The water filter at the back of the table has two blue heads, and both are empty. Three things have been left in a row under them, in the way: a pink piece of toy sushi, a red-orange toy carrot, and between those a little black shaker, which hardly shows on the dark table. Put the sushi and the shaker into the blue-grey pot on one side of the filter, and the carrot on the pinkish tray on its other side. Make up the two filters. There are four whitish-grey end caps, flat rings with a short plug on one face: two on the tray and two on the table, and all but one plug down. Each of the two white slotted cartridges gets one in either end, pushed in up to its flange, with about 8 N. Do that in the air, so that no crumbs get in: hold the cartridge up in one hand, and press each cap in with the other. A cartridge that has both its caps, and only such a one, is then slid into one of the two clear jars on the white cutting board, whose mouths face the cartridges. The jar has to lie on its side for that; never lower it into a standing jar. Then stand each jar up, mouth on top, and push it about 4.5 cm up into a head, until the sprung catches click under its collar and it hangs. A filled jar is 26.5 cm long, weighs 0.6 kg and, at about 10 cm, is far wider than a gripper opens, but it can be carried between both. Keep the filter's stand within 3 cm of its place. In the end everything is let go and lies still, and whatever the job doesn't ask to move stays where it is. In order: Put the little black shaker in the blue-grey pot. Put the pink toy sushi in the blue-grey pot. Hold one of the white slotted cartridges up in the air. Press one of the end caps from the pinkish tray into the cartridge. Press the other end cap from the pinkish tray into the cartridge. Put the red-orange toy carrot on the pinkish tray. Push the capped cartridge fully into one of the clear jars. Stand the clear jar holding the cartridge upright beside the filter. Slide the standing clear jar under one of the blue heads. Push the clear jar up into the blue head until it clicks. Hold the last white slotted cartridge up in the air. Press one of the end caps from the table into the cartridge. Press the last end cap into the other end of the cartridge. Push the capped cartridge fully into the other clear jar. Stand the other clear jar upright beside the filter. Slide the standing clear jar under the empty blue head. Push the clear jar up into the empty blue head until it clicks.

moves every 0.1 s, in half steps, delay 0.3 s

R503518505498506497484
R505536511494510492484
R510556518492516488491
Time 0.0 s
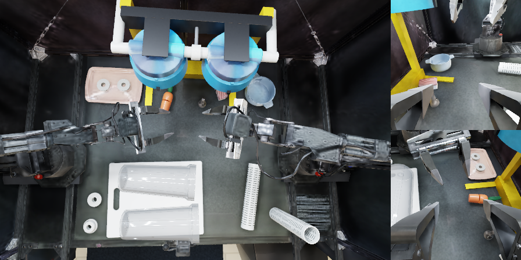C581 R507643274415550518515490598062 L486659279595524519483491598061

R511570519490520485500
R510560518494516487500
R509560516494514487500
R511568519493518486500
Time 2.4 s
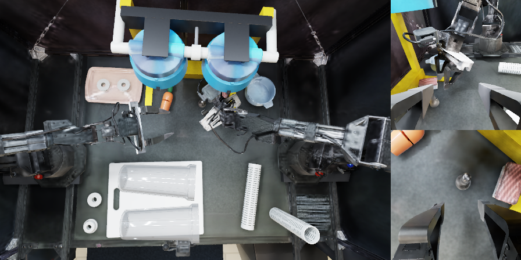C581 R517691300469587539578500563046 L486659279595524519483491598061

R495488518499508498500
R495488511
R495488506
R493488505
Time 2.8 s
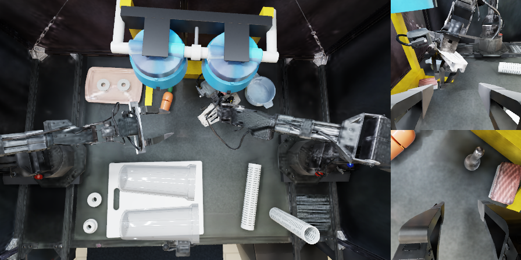C581 R518691302474589538581499558046 L486659279595524519483491598061

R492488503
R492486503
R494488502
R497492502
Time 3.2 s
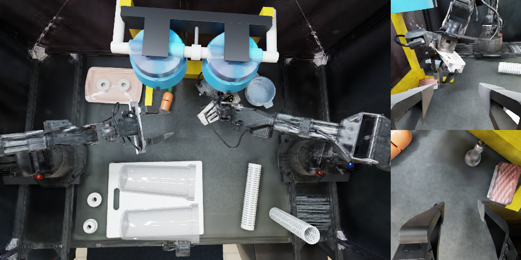C581 R518691303474589538582498558046 L486659279595524519483491598061

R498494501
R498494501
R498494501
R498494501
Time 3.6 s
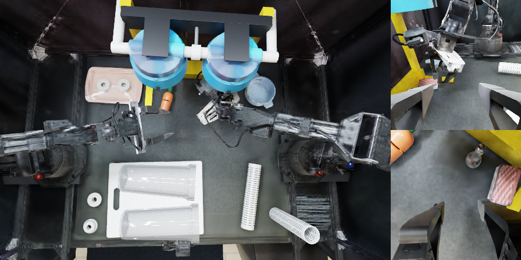C581 R517690303474588539582499558046 L486660279595524519483491598061

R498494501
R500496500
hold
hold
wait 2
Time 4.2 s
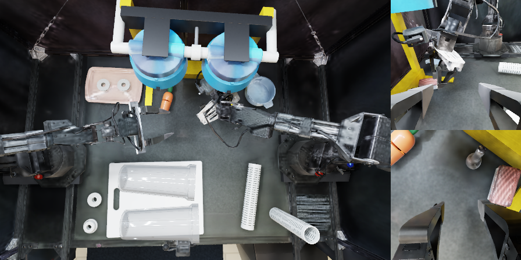C581 R517689303473588539581499558046 L486660279595524519483491598061

R499506513504504502500
R496508527508508504500
R495516549513512508500
R497528563516516509500
R497532570517518508500
R497536570517516508500
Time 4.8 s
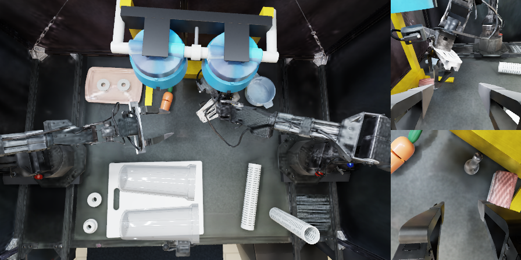C581 R516688307472585544584500554046 L486660279595524519483491598061

R494542558512510504500
R488544547508504502500
R488546532
R488542525
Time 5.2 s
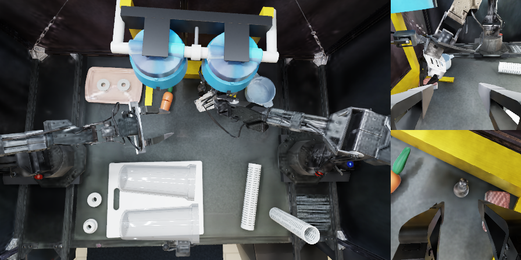C581 R515693319472578556589500545046 L486660279595524519483491598061

R491536518
R496530515
R498522508
R499514503
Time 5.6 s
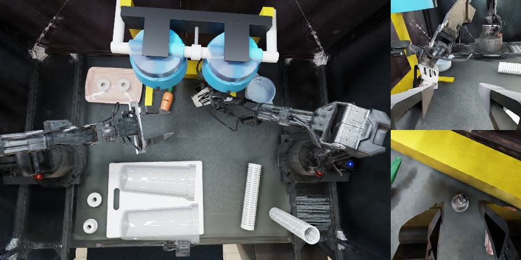C581 R512698324472577557589500545046 L486660279595524519483491598061

R500510500
R500510500
R502512499499502498460
R503512501499502498460
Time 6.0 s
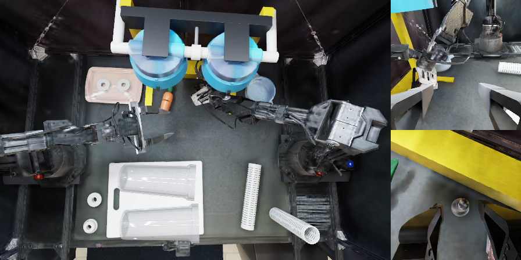C581 R512699325472577558589499545046 L486660279595524519483491598061

R502510499499500498468
R502506499499500498487
R502506499499500498487
R500504500499500498487
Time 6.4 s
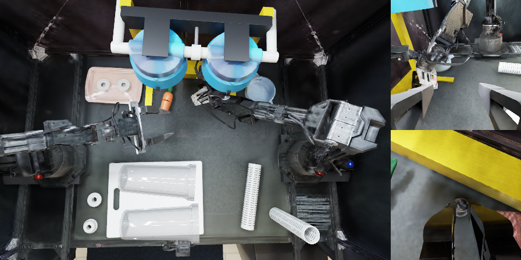C581 R512700326472577557590499545014 L486660279595524519483491598061

R502504499
R502504499
R502506499
R502504499
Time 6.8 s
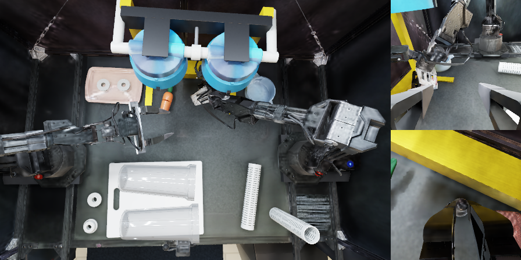C581 R512700326472577557590499544014 L486660279595524519483491598061

R502504499
R502504499
R503492491
R506482484
R510460469
R515438455
R508432456
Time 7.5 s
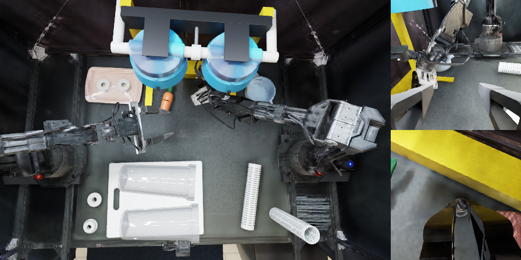C581 R512700325473578557590499544014 L486660279595524519483491598061

R506442459
R505462475
R503476486
R500484490
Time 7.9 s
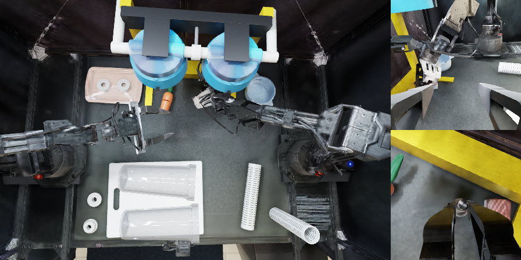C581 R514693320474578557590498544014 L486660279595524519483491598061

R500486490
R499484491
R497488492
R499494496
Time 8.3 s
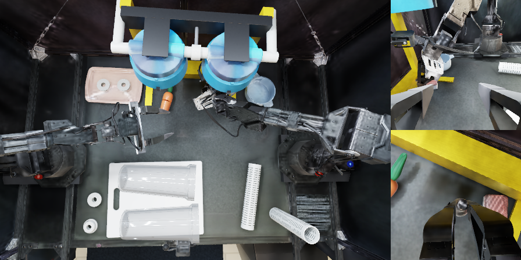C581 R515691319474578557590499543014 L486660279595524519483491598061

hold
hold
hold
hold
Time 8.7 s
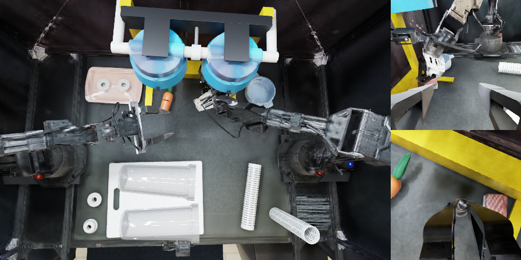C581 R515690318473578557590499544014 L486660279595524519483491598061

R525496495500498500490
R548494489497494499490
R567490485497492499490
R577490486497494499490
R584492488497496499490
R560496493
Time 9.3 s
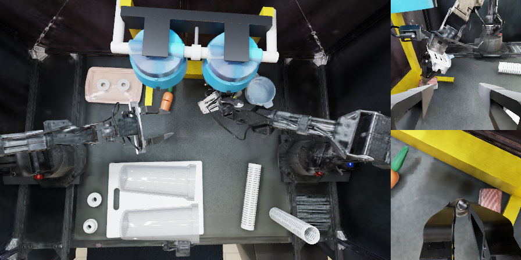C581 R521688314471578555588499548014 L486660279595524519483491598061

R560498493497498499490
R570498489496494498490
R581496488494494499490
R560500495
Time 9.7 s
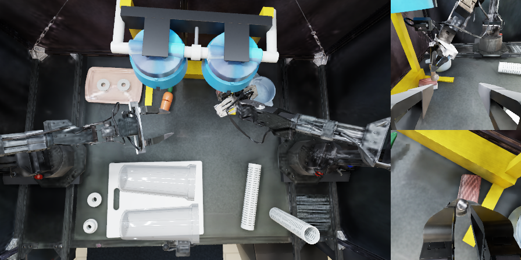C581 R532686312469578554585499552014 L486660279595524519483491598061

R559502501494502499490
R570502503
R569500506494502499490
R570502517494504499490
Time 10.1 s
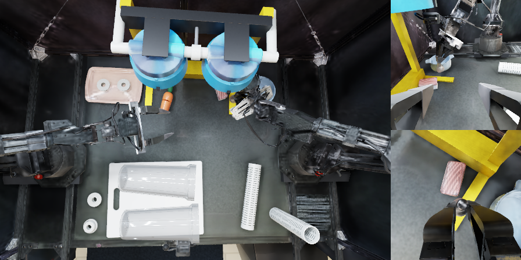C581 R544684309467579551583499556014 L486660279595524519483491598061

R574506527493506500490
R559508525493510500490
R552508537493514500490
R551510545492512498490
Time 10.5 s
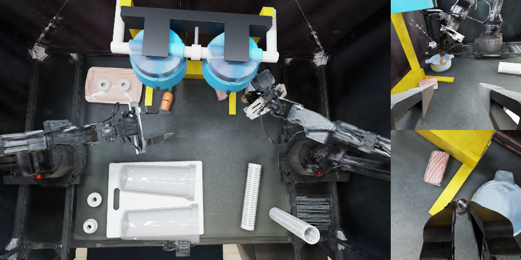C581 R556683311467581549581498558014 L486660279595524519483491598061

R545510544493514500490
R545508552494516502490
R545506559493514500490
R539506553494514502490
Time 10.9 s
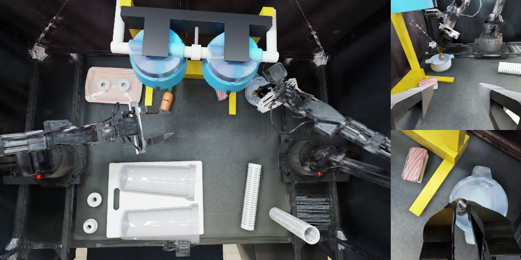C581 R566684317471582549585498553014 L486660279595524519483491598061

R528512541494514502490
R517516532496510501490
R510536525498506501490
R506556520
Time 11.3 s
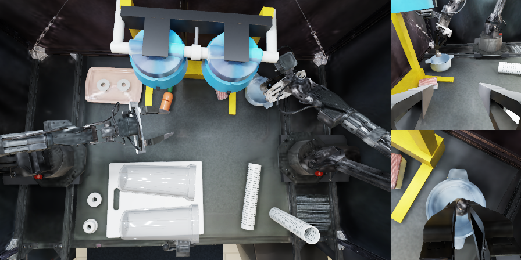C581 R573684323474584548587499549014 L486660279595524519483491598061

R505568511
R505570504496504501490
R507560503496506501490
R507550503496506501490
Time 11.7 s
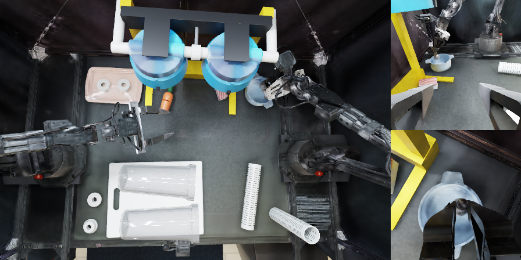C581 R573691326473583549587499549014 L486660279595524519483491598061

R508536502496504498490
R508526502496504498490
R507520503
R506518501
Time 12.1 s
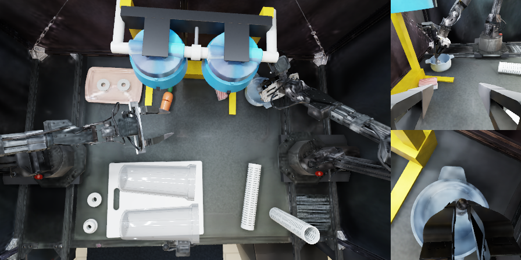C581 R573697326473583549588500548014 L486660279595524519483491598061

R507516500496504501490
R506514498496504501490
R506514501496504501514
R506512501497504499511
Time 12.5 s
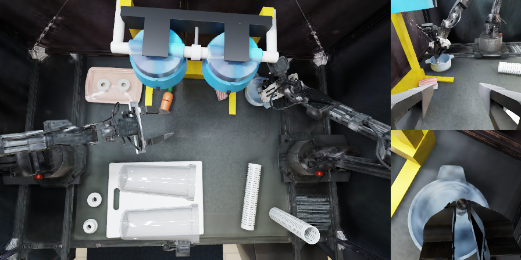C581 R573698326474583549587499549014 L486660279595524519483491598061

R506506501497502499508
R503504501
hold
hold
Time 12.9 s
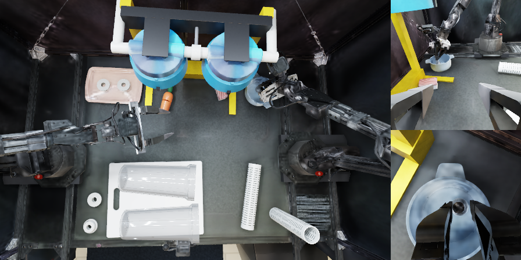C581 R573699326474584548588500547024 L486660279595524519483491598061

R500496500
R500494500
R500470500
R499444498
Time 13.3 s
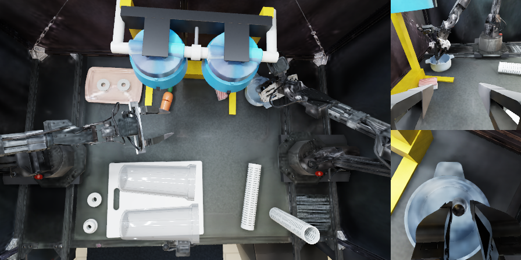C581 R574700326475584547588500547024 L486660279595524519483491598061

R493424497
R488420493
R461440486
R433462473
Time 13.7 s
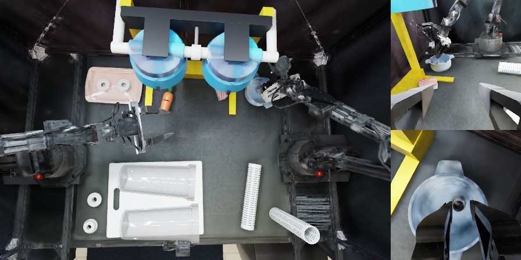C581 R574694325475585546589500546024 L486660279595524519483491598061

R434478475504494499500
R431488477506494498500
R428494479
R416500473503496498500
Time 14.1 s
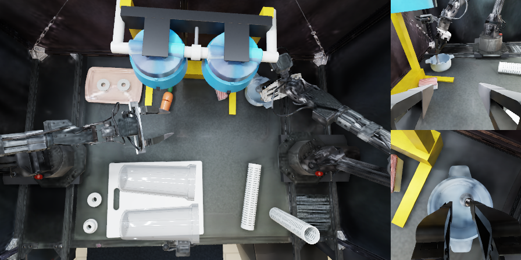C581 R567688321476585547589501545024 L486660279595524519483491598061

R439498481503494498500
R438502487502500499531
R431508491499508498531
R425510486499504498519
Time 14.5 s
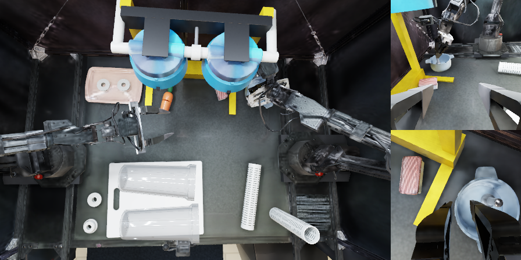C581 R557688317477585548590500544024 L486660279595524519483491598061

R429512488499506498500
R438510494499508498500
R446510496499508498500
R453506496500506500500
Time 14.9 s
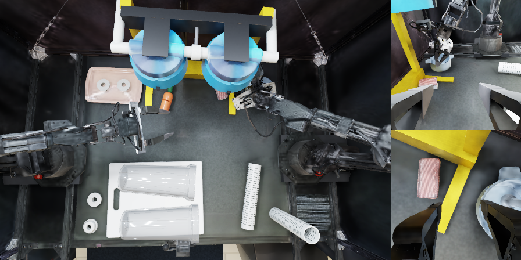C581 R547691315481586547593500537055 L486660279595524519483491598061

R462502497500506500500
R467500498
R470498499502502499500
R472496498501502502500
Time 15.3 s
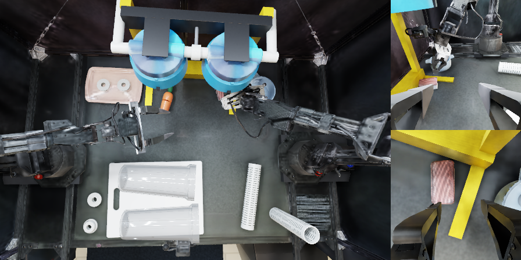C581 R540694315485587547595500531055 L486660279595524519483491598061

R473498496501502502500
R473498496501502502500
R473496496501502502500
R478494496
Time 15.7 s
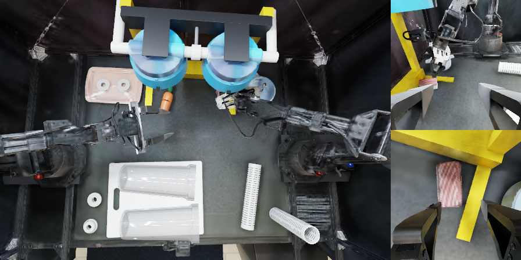C581 R537696315487587547596499528055 L486660279595524519483491598061

R483490497
R487490499
R489490498
R489490498
